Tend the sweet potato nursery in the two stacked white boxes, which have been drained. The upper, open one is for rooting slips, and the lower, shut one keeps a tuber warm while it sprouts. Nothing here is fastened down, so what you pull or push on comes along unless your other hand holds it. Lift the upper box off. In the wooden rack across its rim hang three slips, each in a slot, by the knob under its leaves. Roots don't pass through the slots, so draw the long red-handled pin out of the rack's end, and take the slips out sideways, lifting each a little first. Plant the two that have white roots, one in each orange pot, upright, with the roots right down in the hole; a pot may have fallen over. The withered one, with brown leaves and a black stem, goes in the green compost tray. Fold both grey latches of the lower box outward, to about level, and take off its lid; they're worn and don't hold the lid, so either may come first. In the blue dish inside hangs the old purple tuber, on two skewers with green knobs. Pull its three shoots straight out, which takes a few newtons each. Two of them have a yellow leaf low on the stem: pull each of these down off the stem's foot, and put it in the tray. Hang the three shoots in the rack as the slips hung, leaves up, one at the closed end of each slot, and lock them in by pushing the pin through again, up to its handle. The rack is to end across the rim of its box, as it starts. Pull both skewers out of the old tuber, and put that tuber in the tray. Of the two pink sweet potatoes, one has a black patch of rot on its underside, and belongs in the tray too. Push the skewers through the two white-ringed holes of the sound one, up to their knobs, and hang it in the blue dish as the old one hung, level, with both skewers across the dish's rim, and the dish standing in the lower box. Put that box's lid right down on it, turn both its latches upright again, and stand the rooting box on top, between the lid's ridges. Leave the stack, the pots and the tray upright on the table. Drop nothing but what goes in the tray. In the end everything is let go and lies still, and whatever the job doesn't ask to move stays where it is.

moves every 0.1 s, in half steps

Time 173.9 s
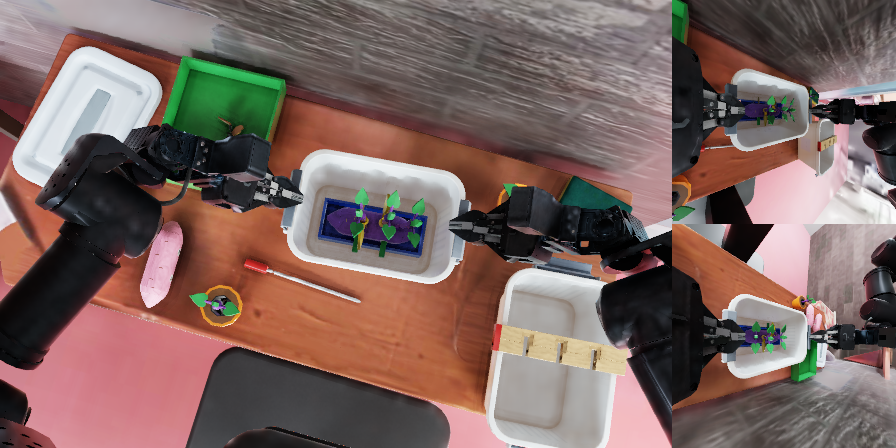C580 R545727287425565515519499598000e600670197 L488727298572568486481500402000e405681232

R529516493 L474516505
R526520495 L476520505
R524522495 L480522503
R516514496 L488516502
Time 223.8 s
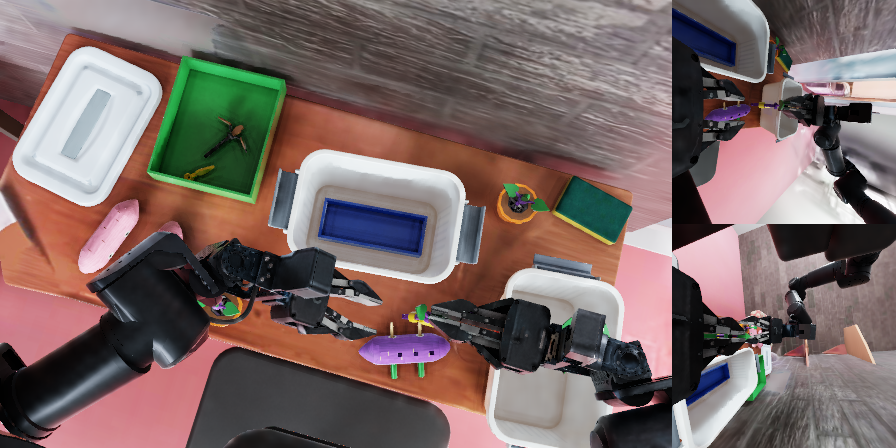C580 R532705257404512527528511595006e597670162 L515715258583550473476486404032e404682219

R500506513 L499446548503512490500
L499476526500504496500
L499492513
L497502503
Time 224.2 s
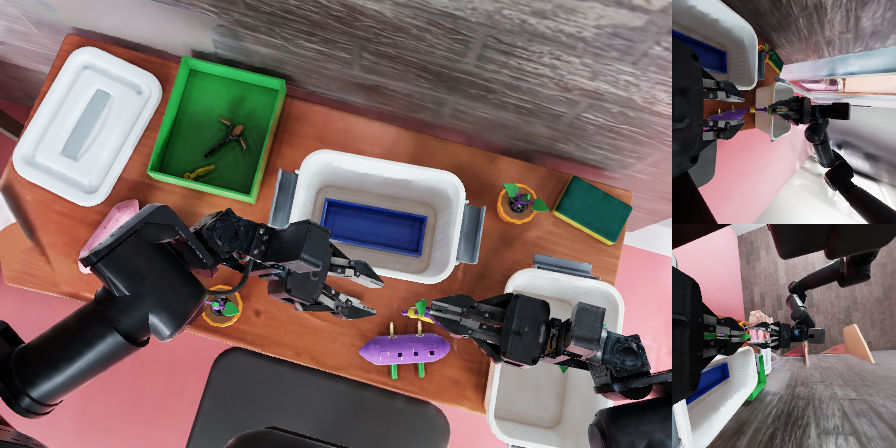C580 R532705258404511527528512595006e596671163 L515710262583547470473488405030e405682224

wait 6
L524512495
L547524489501502502500
L554524480
L551522481
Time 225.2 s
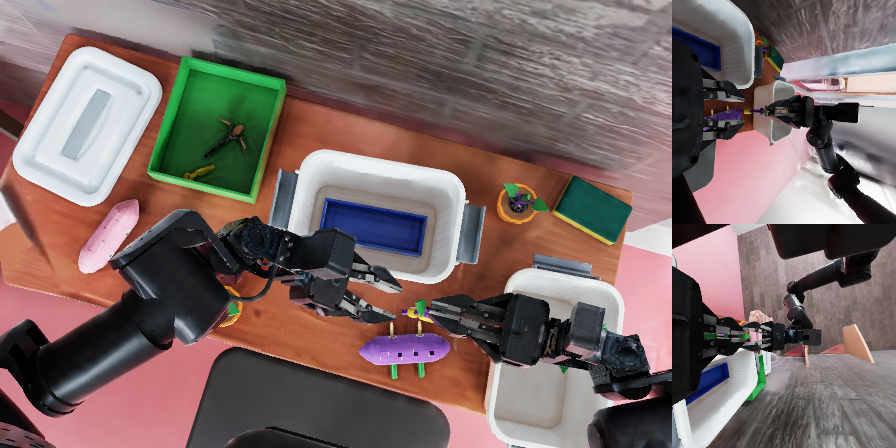C580 R532706258404511527528512595006e596671163 L522715260583548470473488405030e410685225

L549524482
L549522482
L530512489500500500470
L511502496500500500470
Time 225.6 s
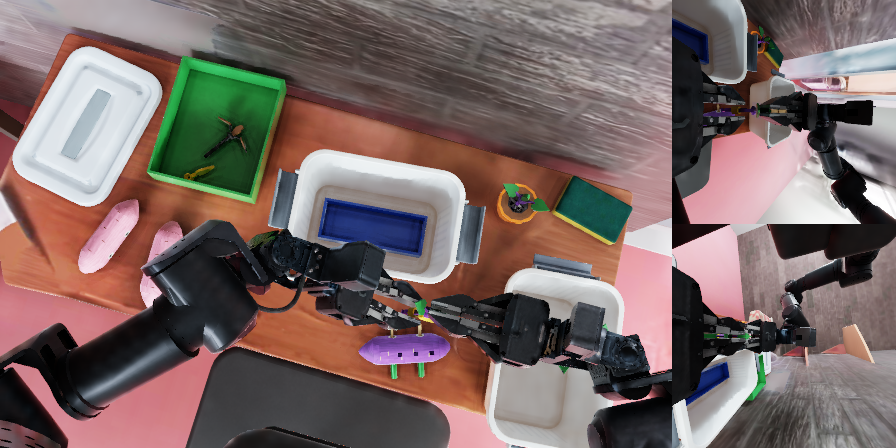C580 R532706258404511527528512595006e596671163 L529719257583548470473487405019e415687225

L502500499500500500481
L502498499500500500488
L502498499500500500488
L502498499500500500488
L496512500
L487524500
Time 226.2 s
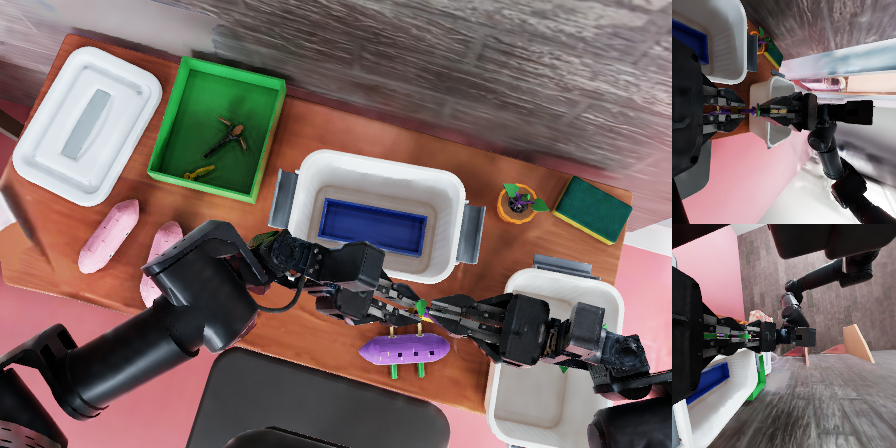C580 R532706258404511527528512595006e596671163 L529720258583547470473488405012e415687224

L481534501
L479538501
L474530504
L467526504
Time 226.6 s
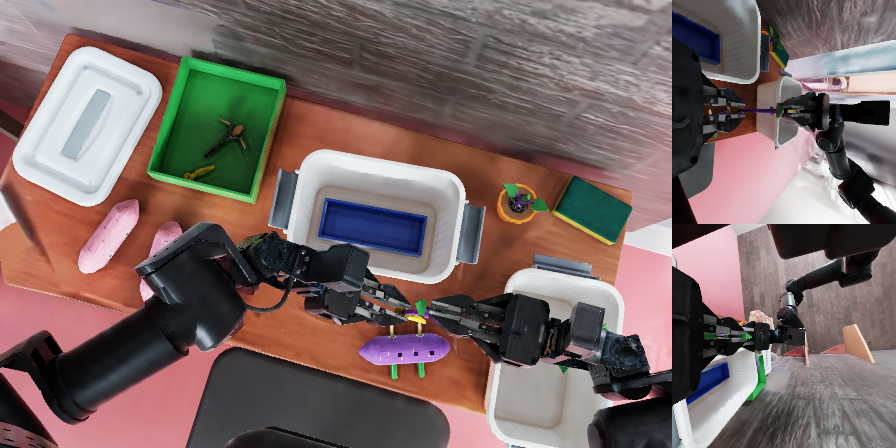C580 R532706258404511527528512595006e596671163 L524726258583548470473488405012e412686223

L467512508
L467502508
L481498507
L494498502
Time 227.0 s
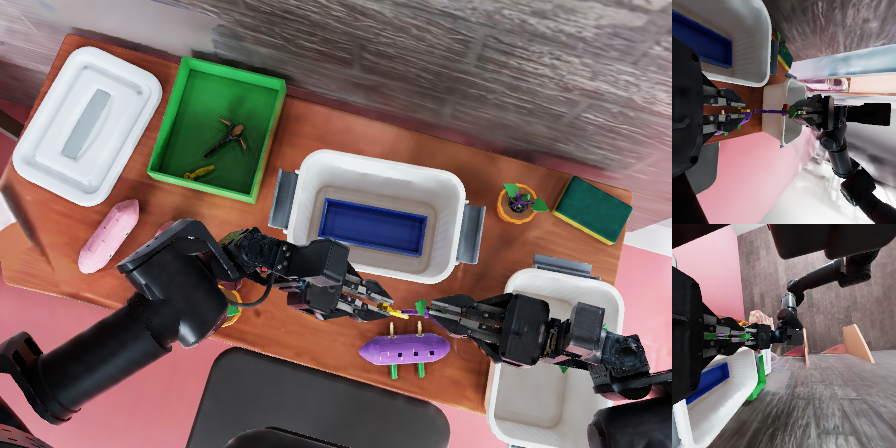C580 R532706258404511527528512595006e596671163 L519727260583548470473487405012e408684223

hold
hold
R510498503496512495495 L476492492506500511490
R521498505490524491495 L450486487510500522490
R536498499486536486495 L421476494515498533490
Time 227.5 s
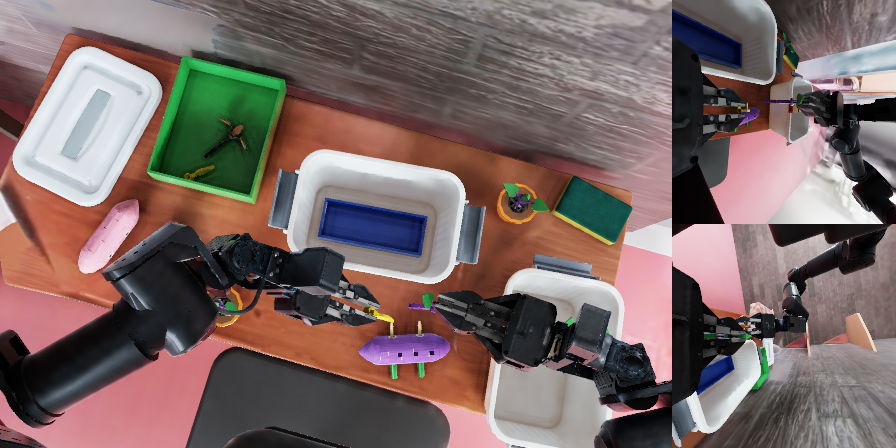C580 R535705260409516539541513590006e598667159 L512725258577558473475489404012e404681224

R542500497483546483495 L403470504517498540490
R544500488481550484495 L406464533517500539490
R544498479482550486495 L415466558515500535490
R544500475484550485495 L420466582516500532490
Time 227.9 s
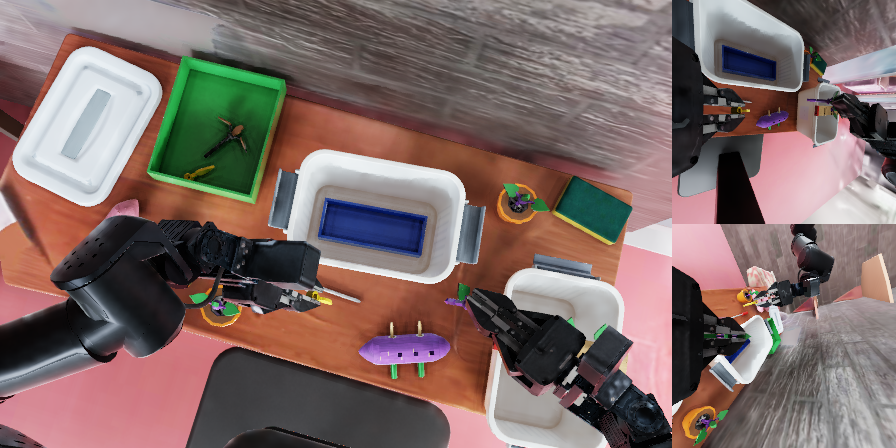C580 R545703261433531567573515566006e601656146 L493719265558579480478492403012e394673232

R546500474484550485495e478458429 L422466589516502532490
R546498474482550486495e463470431 L423466595516502532490
R547494476484552487495 L424466595516502532490
R545492477484554487495 L428478598516500530490
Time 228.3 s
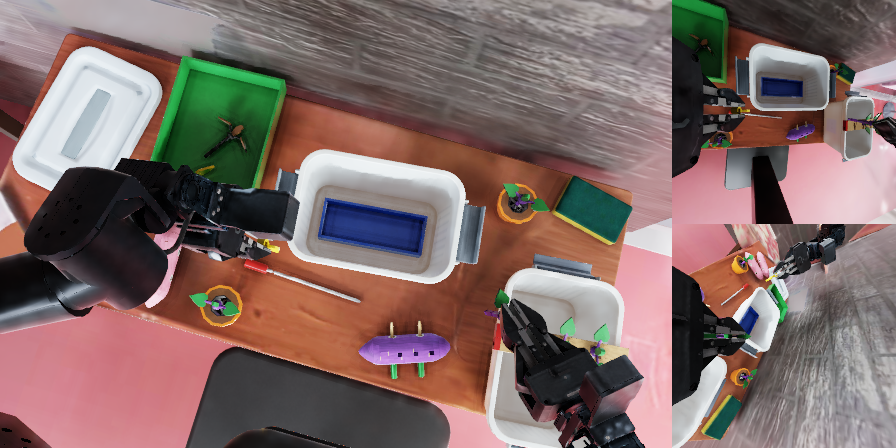C580 R556703258466546582594511532006e594651134 L477714283538592488478496402012e391664246

R545494477484554487495 L432488598513500529490
R542490476487552488495 L444512596512502526490
R540492474487552488495 L455528596510502522490
R531498474490546491495 L466552592507502519490
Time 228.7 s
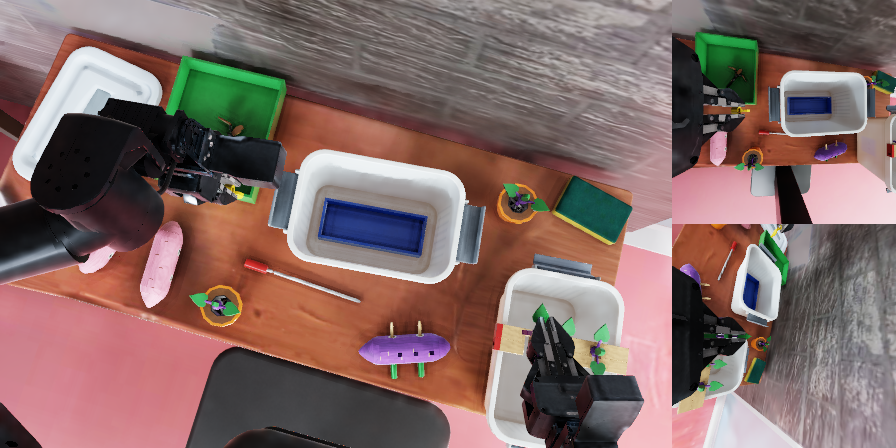C580 R565702253504556583600502494006e584653127 L466717302521598495477500403012e392658255

R521500477493538494495 L478566594508502514490
R511518485497522497495 L482576588505502513490
R501528497500508500495 L483576585505500513490
R499526498 L490574559504500509490
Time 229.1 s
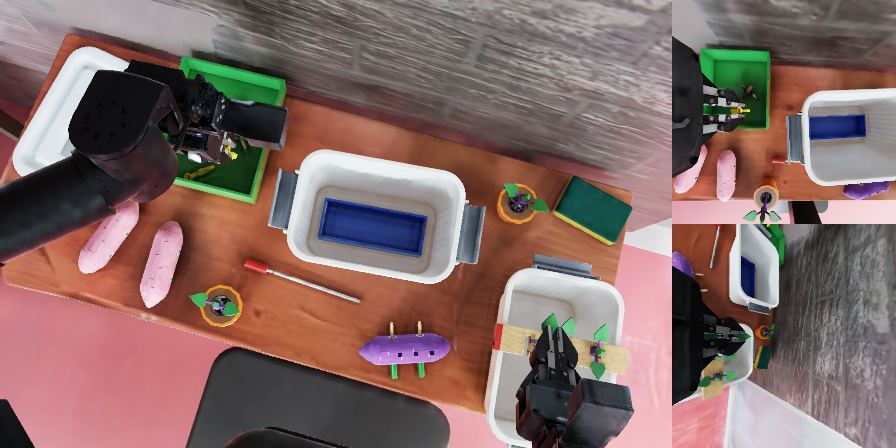C580 R568704250516557581598500480006e578656126 L463730317513599498476501403012e399661260

R499510498 L494572536
L497572514
L497570503
Re514496503 L500544496498500501514
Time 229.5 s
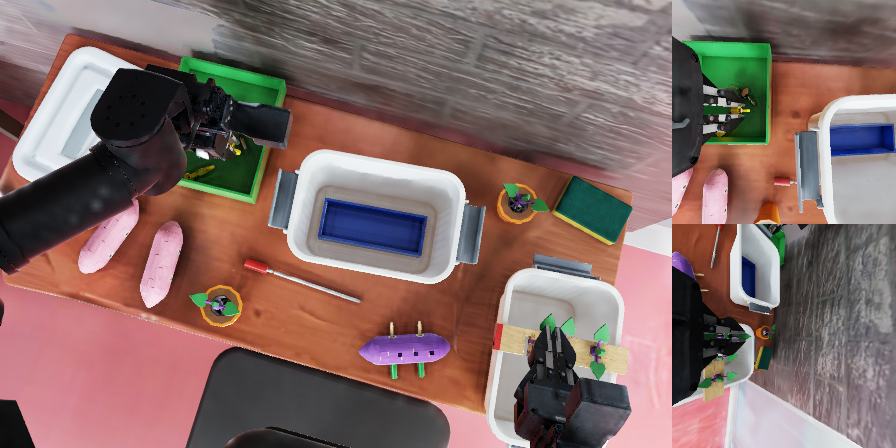C580 R567705250517557580598500480006e578656126 L462745322512599499476502403013e405665261

Re514496503 L500518494498500501507
R499504498
R501504497
R501504497
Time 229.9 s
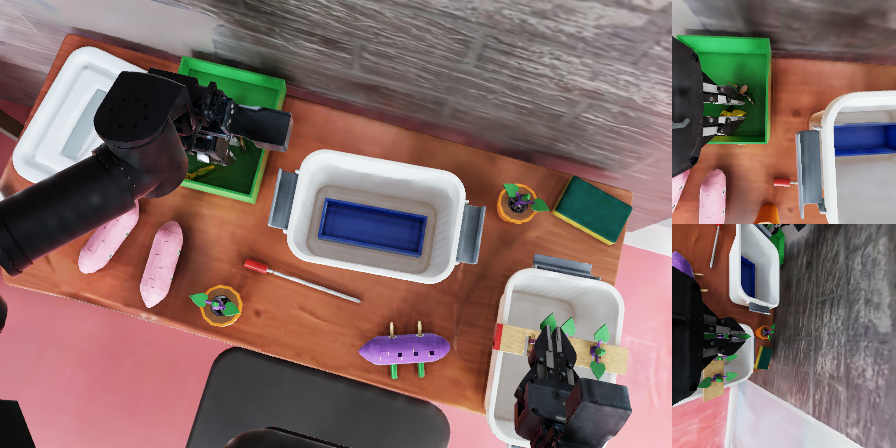C580 R567705250517557580598500480006e579655126 L462746322512599499476502403019e406666260

R501504497
L500500500500500500517
L500500500500500500517
L500500500500500500512
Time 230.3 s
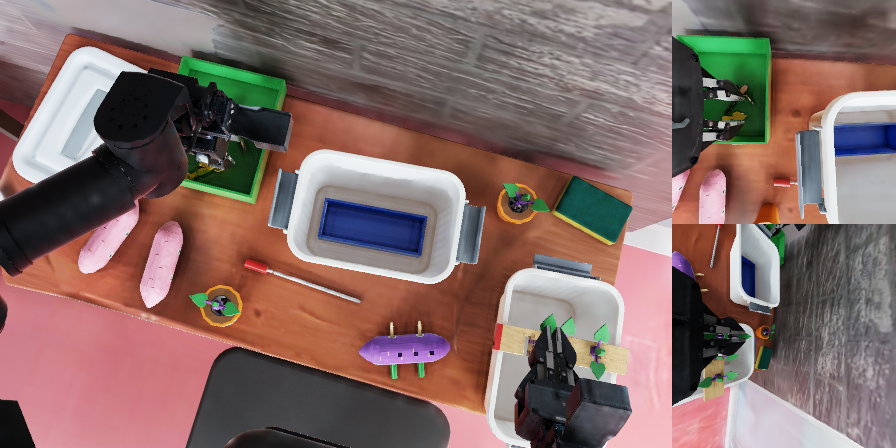C580 R568705250517557580598500480006e579655126 L462746322512599499476502403034e406666260

hold
hold
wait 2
L500466500
L500432500
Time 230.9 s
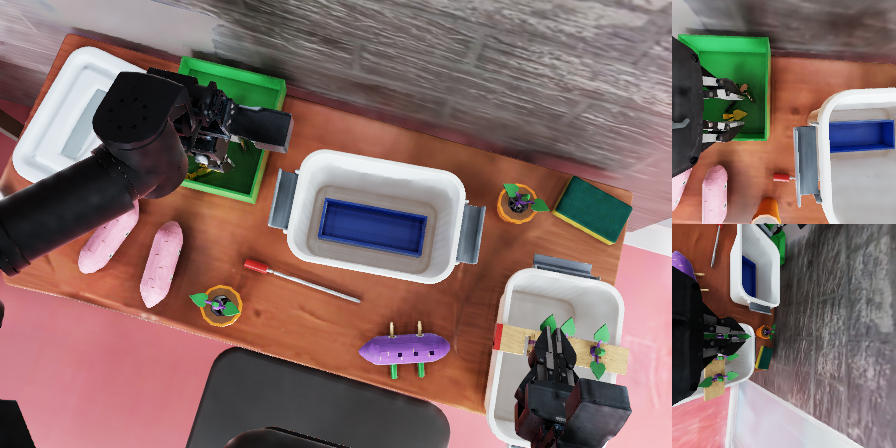C580 R568706250517557580598500480006e580655126 L462743320511599497475500403035e405665260

L500418506
L500422511
L498454507
Re510498505 L499480509
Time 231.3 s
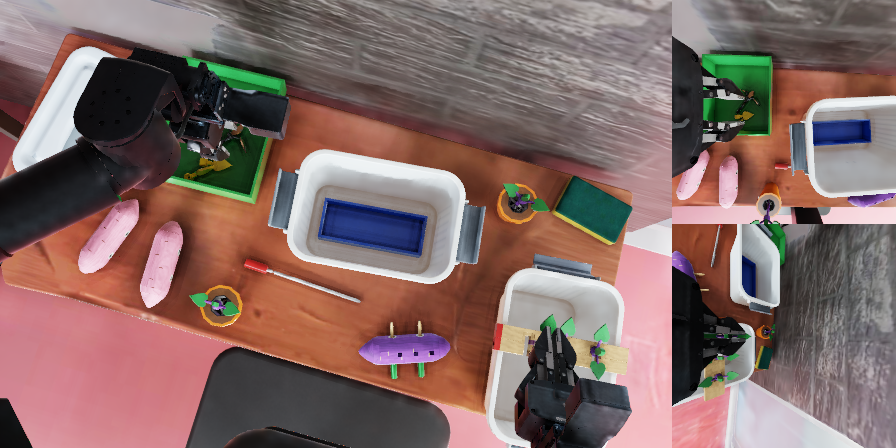C580 R568705250517557580598500480006e580655126 L463731321512599498475501403035e402661262

Re510498505 L497496503
L499496503
L499496503
L499498503
L497498503
L497498503
L497498503
L499498503
L499498503
L499498503
L499498503
L499498503
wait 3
R496504501
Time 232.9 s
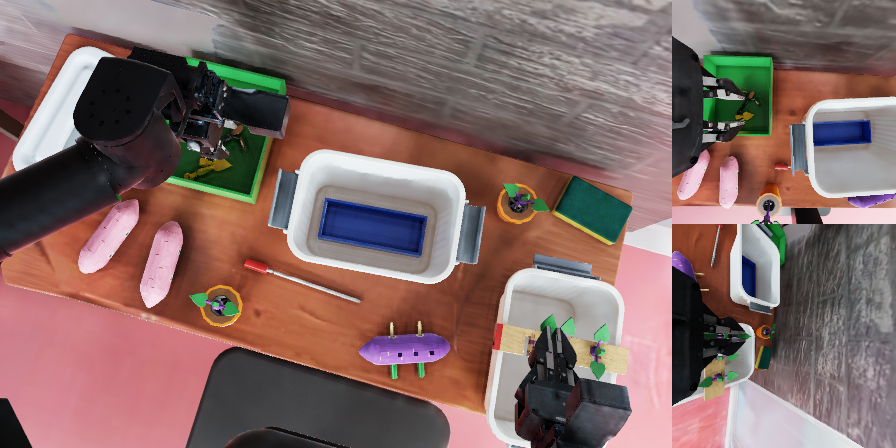C580 R568706250517557580598500480006e581655127 L463731321512599499475501403035e402661262

R494510500
R496508501
R499508503
R501510502
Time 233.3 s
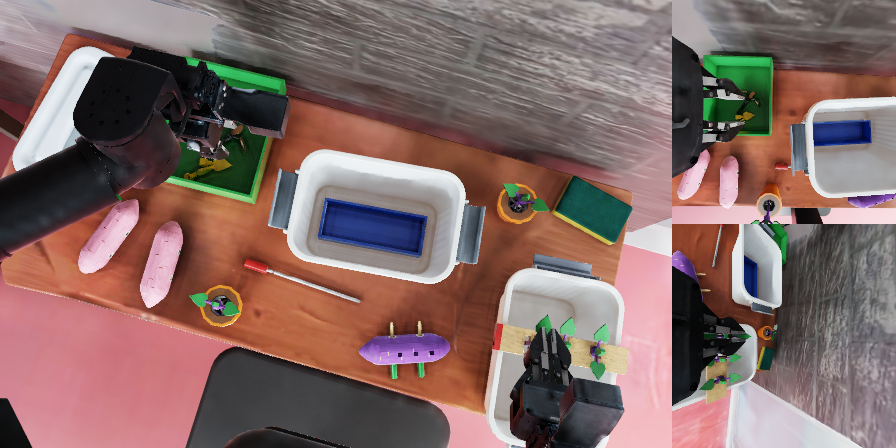C580 R567708250517558580598500480006e581655127 L463731322512599499475501403035e402661262

R501512502
R501508502e511500507
R500510500e511500507
R500514500
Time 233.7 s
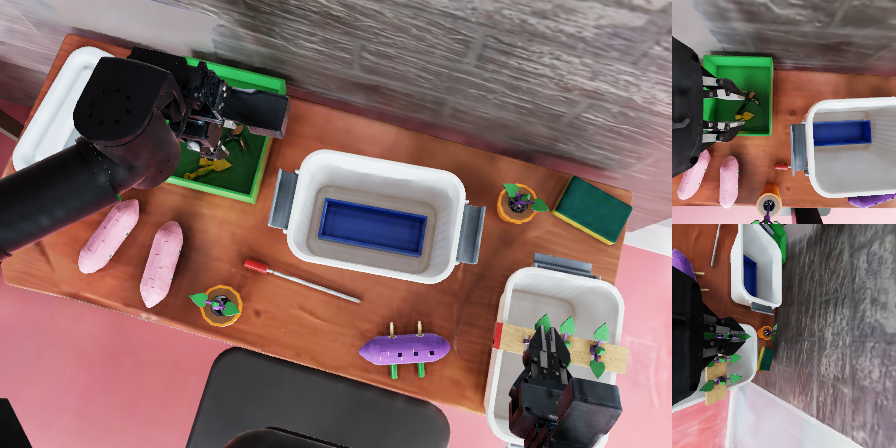C580 R567709251517556581598500479006e582655128 L462731322512599499475501403035e402661262

R500500500
R500500500500500500495
R500500500
hold
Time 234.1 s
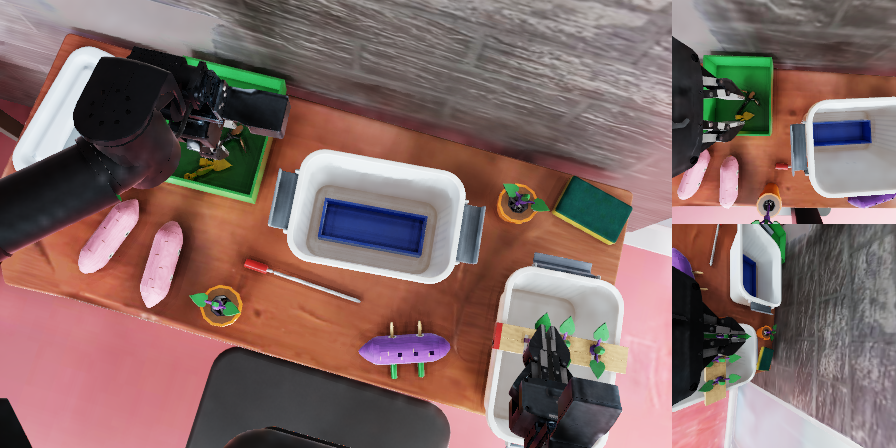C580 R567709251517556581598500479006e582655128 L462731322512599499475501403035e402661262

hold
R499488498
R499478496496498500495
R499480498
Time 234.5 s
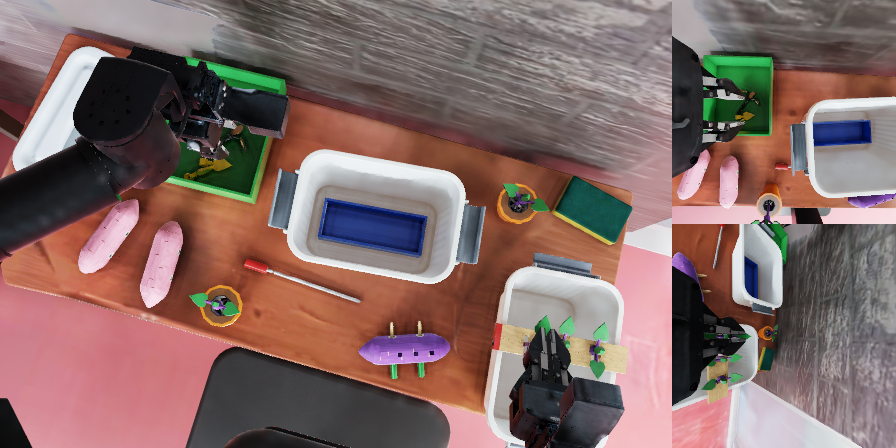C580 R566708250516558580598500480006e582655127 L462731322512599499475501403035e402661262

R501488504
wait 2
R504500499
R505504496502500499495
R505510496
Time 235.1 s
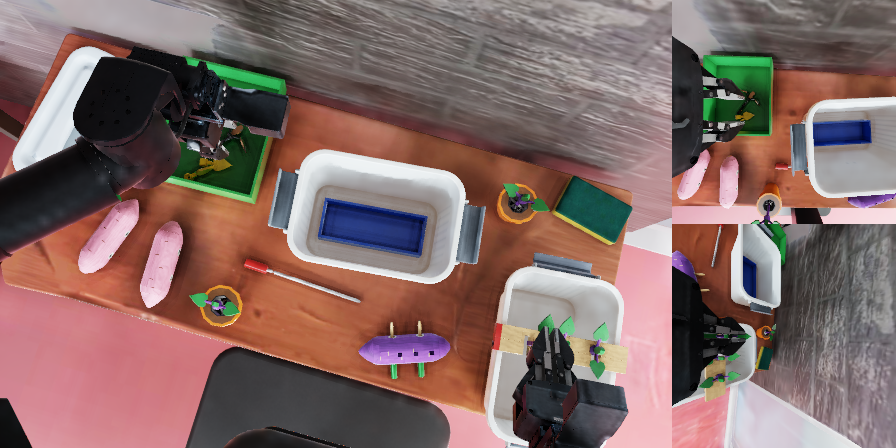C580 R567707250516557580598500480006e583654127 L462731322512599499475501403035e402661262

R501516497
R499514498
R500508500
R501508502
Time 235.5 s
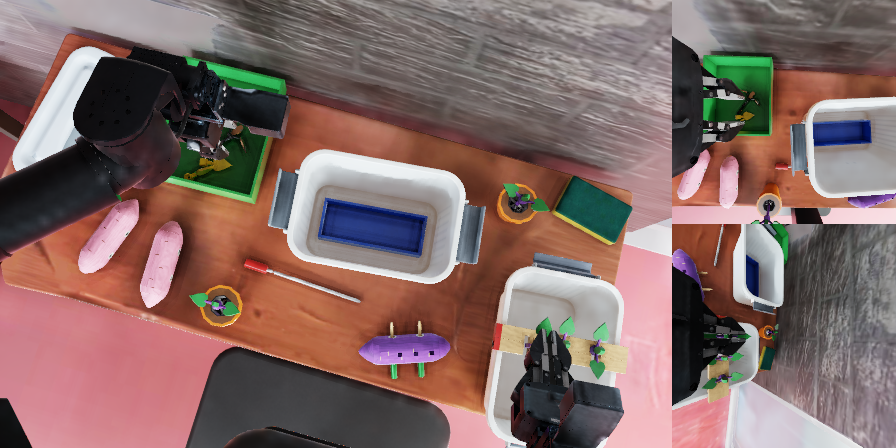C580 R567709249516558580598500480006e582654127 L462731322512599499475501403035e402661262

R501512502
R501512502
R501508502e508500505
Re510498505
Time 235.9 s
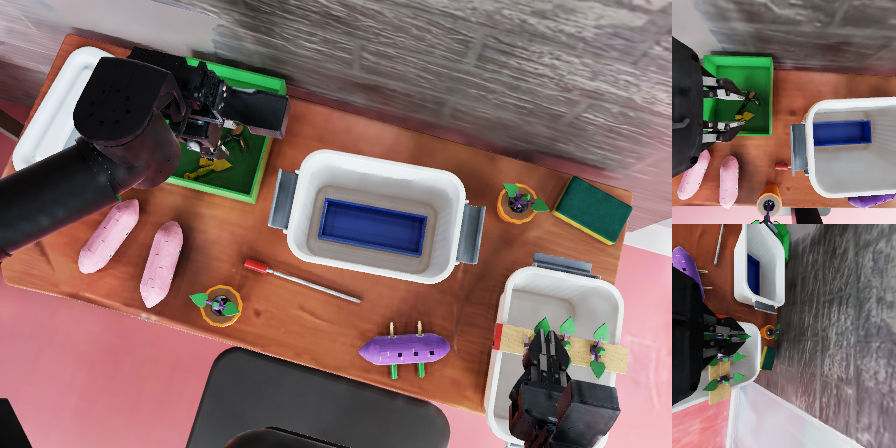C580 R567711249516557580598500480006e583655128 L462731322512599499475501403035e402661262

hold
hold
hold
R501512504
R501528508
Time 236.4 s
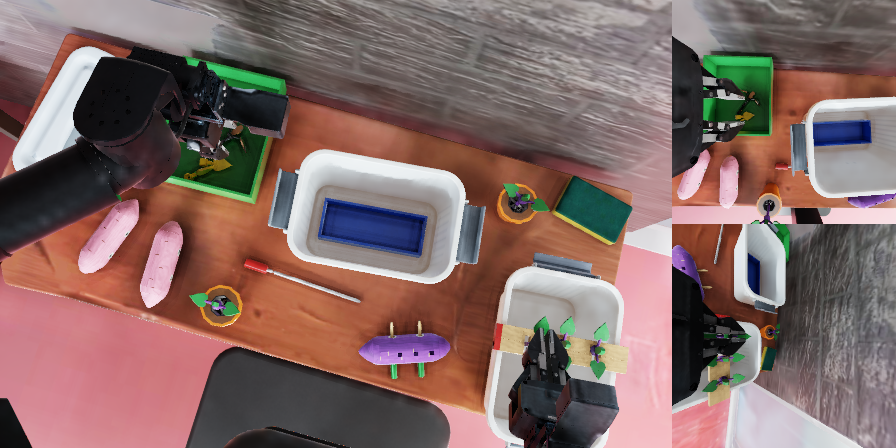C580 R567713250516557580598500480006e583655128 L462731322512599499475501403035e402661262

R502536510
R502534510
R501530508
R500530504
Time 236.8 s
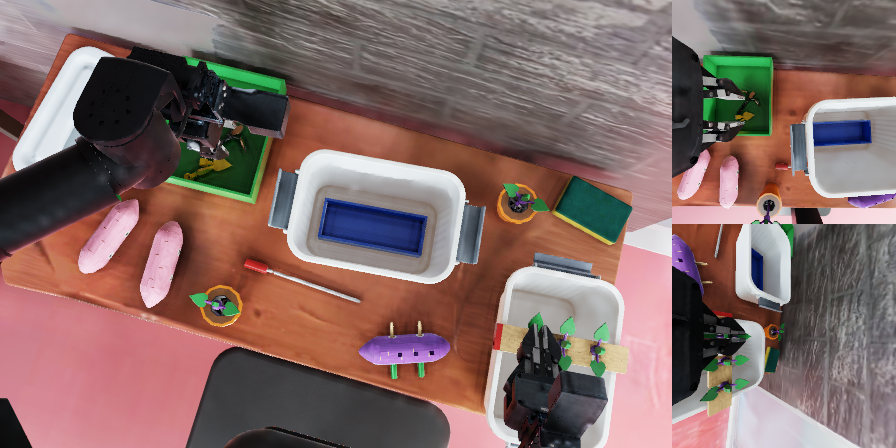C580 R568719251516557580598500480006e582658130 L462731322512599499475501403035e402661262

R499516503
R499506503
hold
hold
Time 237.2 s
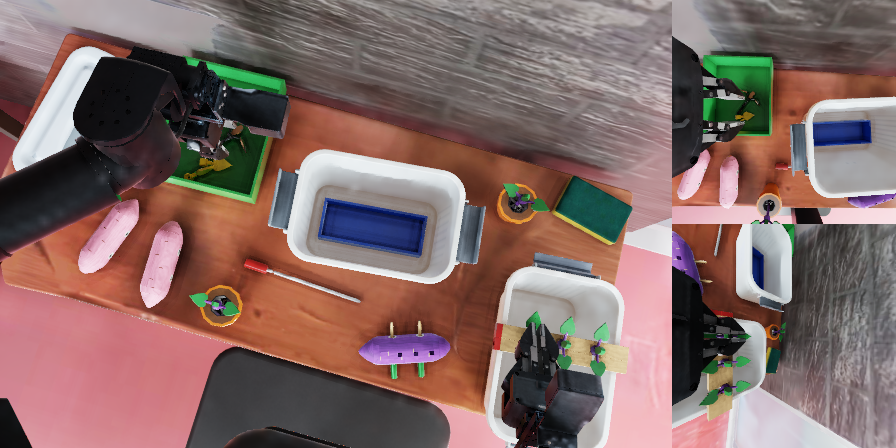C580 R568721252516557580598500480006e582659131 L462731322512599499475501403035e401661261

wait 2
R500500500500500500514 L512490476499498492500
R500500500500500500513 L527480452498494484500
R500480494500500500511 L546474417496490472500
R498460488 L559472395496488465500
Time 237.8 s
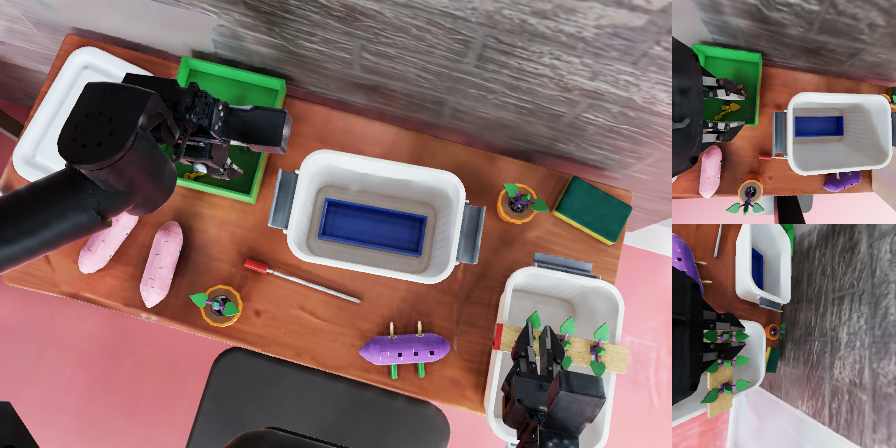C580 R568719251517557580598500480017e582658130 L470726311526596499482504402035e397663255

R497452486 L563478384496488465505
R497456486 L565486384494490468505
R499474492 L569494382493490471507
R499490496 L573498381493490471505
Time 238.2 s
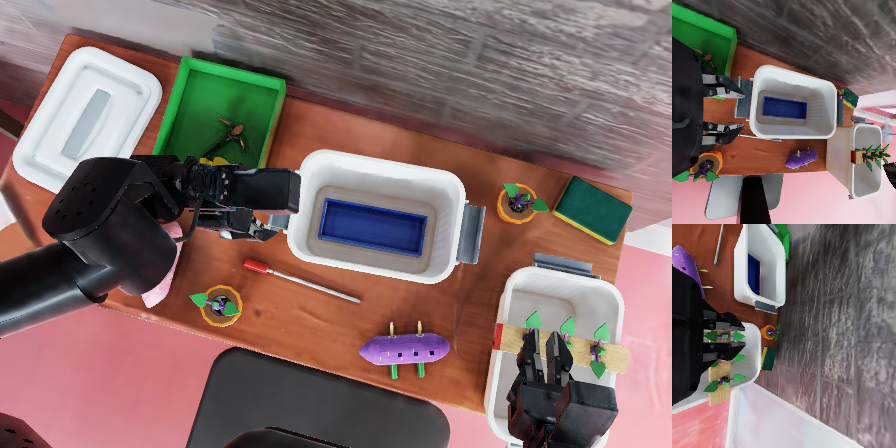C580 R567712249517557580598500480018e583655128 L483723289547588501491505401042e394669241

L574498378493490471507
L571498377493490471505
L570502380493492471507
L569508382493492471505
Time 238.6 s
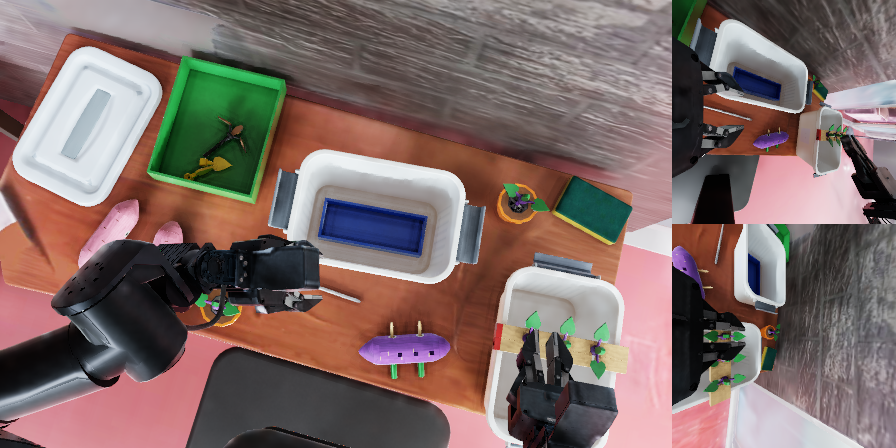C580 R567712249516557580598500480018e583654128 L498722268564577503499505400050e396676222

L561532396492492473505
L557552402493492477500
L549584413493492481500
L547600420492494484500
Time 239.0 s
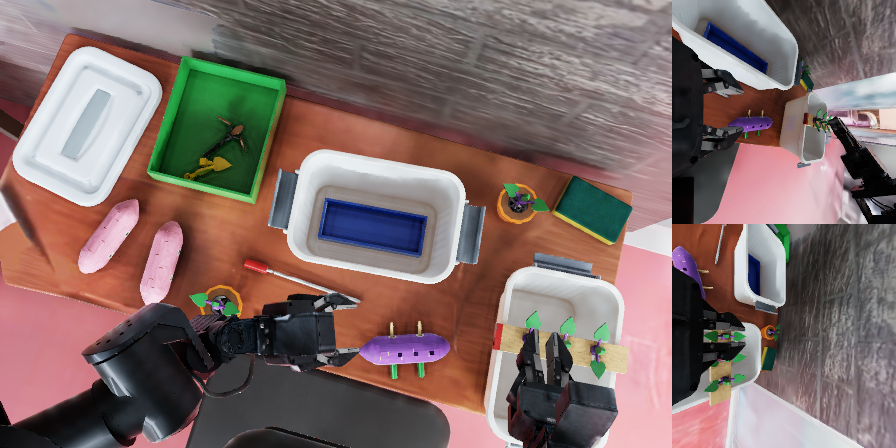C580 R567712249516557580598500480018e583654128 L509733252576565506505503400053e398678206

L531588441492496490500
L524564455495498491500
L513532478
L504514488
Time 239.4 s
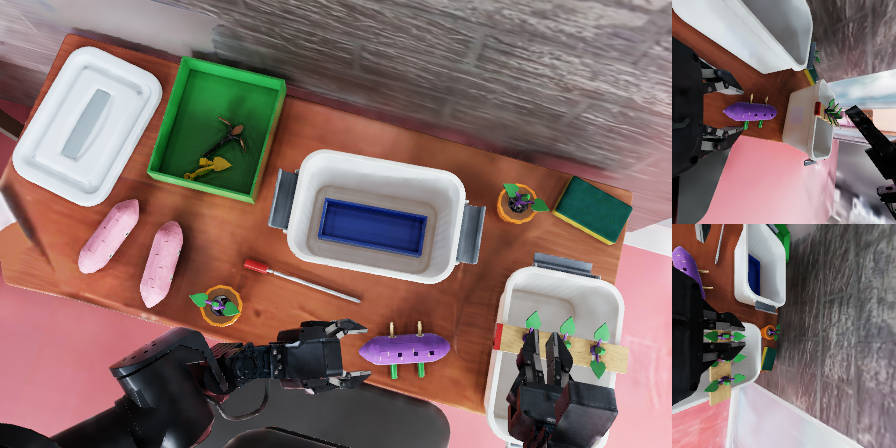C580 R567712249516557580598500480018e583654128 L513744245579562506507501400053e402680201

L503500497
L503498497
L503498497
L503498497
L503498497
L503498497
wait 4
L506516500
L515532499500502500500
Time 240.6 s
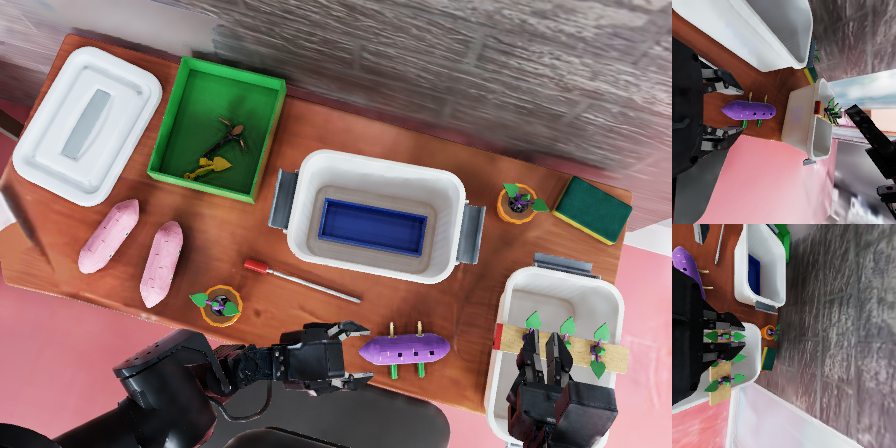C580 R567712249516557580598500480018e583654128 L514744244579561506507500400053e402680201

L522550500
L527556503
L529554504
L529548504
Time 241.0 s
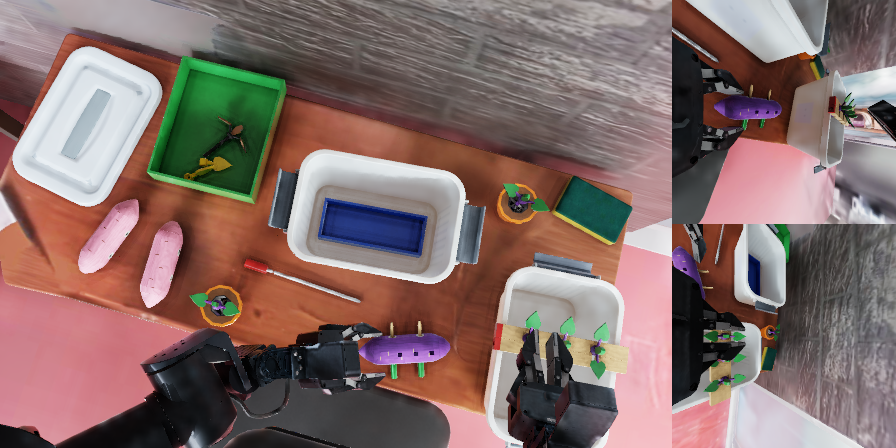C580 R567712249516557580598500480018e583654128 L519755244579561505506500400053e409684202

L517526506501502502460
L504510505501502502460
L500502504501500502460
L499502503500500500460
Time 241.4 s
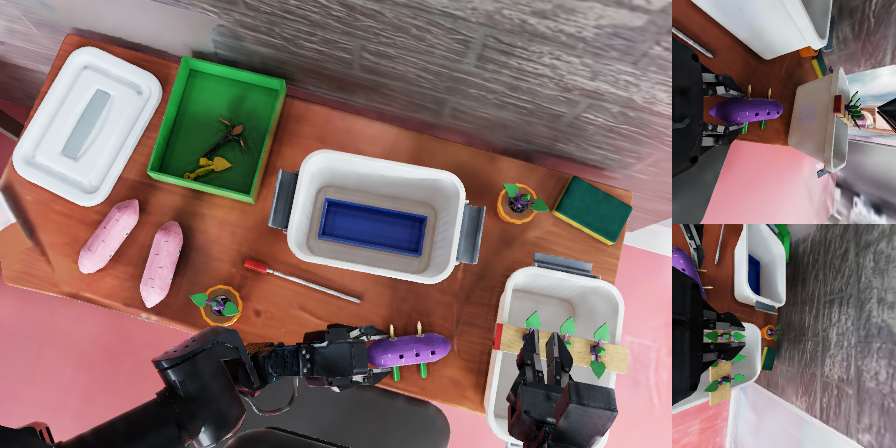C580 R567712249516557580598500480018e583654128 L521758244579561504506500400044e411685204

L499502503500500500460
L497468503
L497436503
L500420504
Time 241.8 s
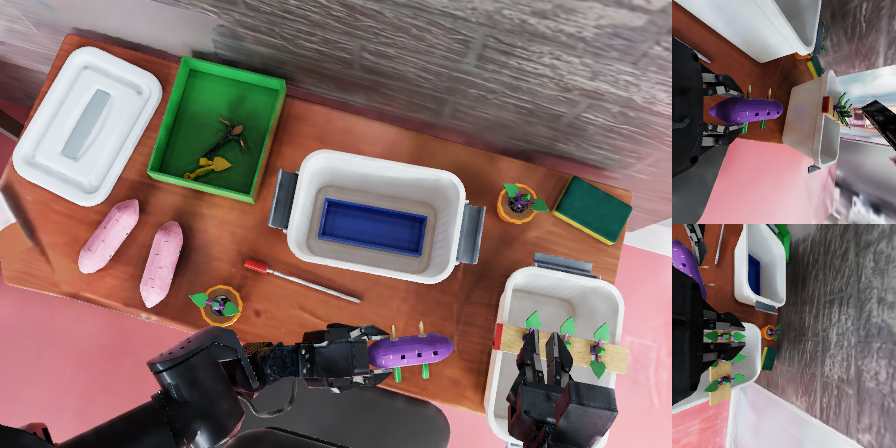C580 R567712249516557580598500480018e583654128 L521750244579562504506499400044e410684203

L500428504
L500458504
L500486504
L494502502
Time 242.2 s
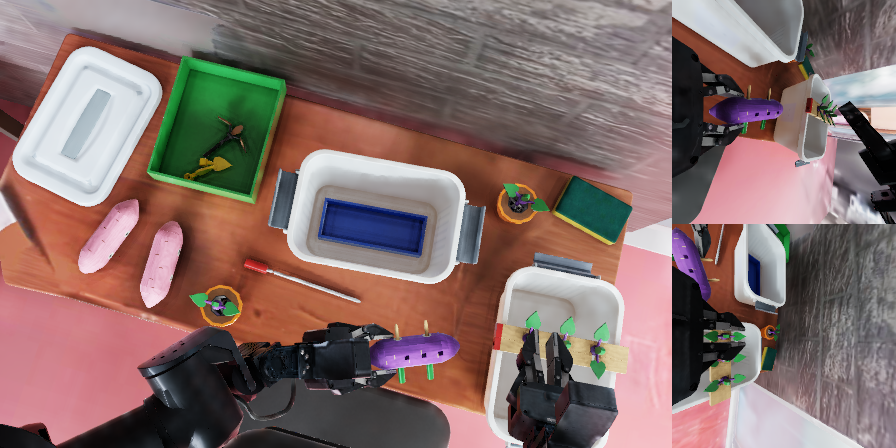C580 R567712249516557580598500480018e583654128 L522743244579561504506499400044e408683202

L495502504
L497502503
L497500503
L497500503
L497500503
L497502503
L497502503
L497502503
L497500503
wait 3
R478484498511496507500 L497486510
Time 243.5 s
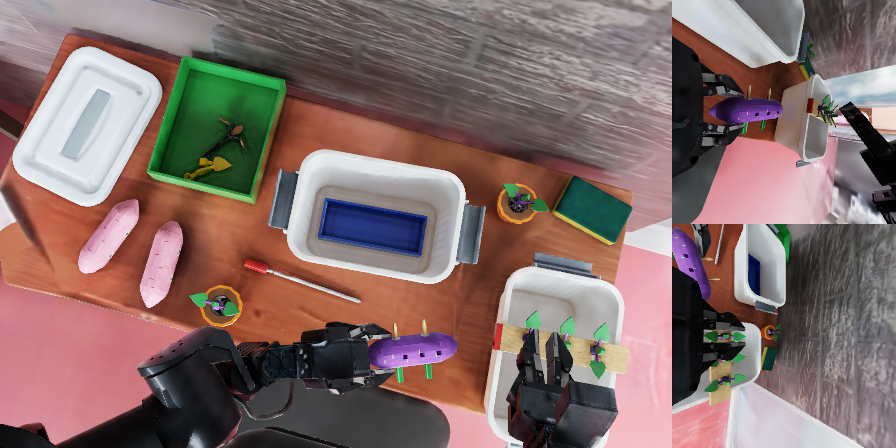C580 R566711250516556582598501481018e583654127 L521743244579561504505499400044e408683202

R454470498519490512500 L494474517501500504490
R419484488523484517500 L490450531
R395494488530480518500 L490432540503500503490
R380516483529480521500 L488424547
